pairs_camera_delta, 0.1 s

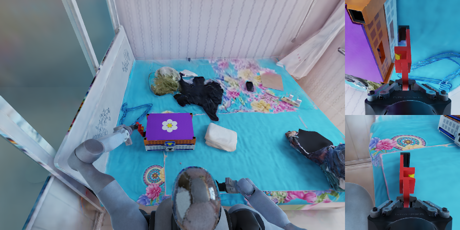R 205 503 1158, -77 28 58, 23 -72 65, 12. L -282 78 1343, 16 -18 97, -96 21 19, 12. Camera 1236, 0 -67 -74

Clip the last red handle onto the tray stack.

R: position x=+8 y=-47 z=-16 rotation rx=+2.9 ry=+1.4 rz=-5.4 grip=-12 | L: position x=+0 y=+0 z=+0 rotation rx=+0.0 ry=+0.0 rz=-0.1 grip=-12
